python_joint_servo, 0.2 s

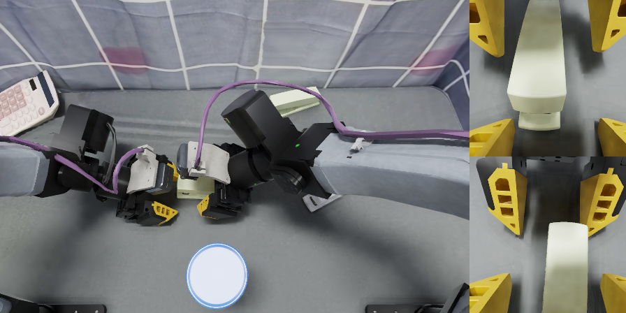R joints 47 107 56 -4 -31 -34, 224 58 42, -4 72 -70, 100 4 -2, 62. L joints -15 97 33 -9 52 66, 219 117 14, -4 -81 -59, -100 1 5, 58. Camera 53 2 554, 41 0 -91, 0 -100 0
right.servo_j([0.828, 1.860, 0.983, -0.073, -0.546, -0.598])
right.gripper.move(0.062)
left.servo_j([-0.266, 1.695, 0.569, -0.160, 0.906, 1.153])
left.gripper.move(0.058)

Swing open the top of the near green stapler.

right.servo_j([0.828, 1.861, 0.977, -0.050, -0.524, -0.576])
right.gripper.move(0.061)
left.servo_j([-0.275, 1.694, 0.566, -0.113, 0.867, 1.129])
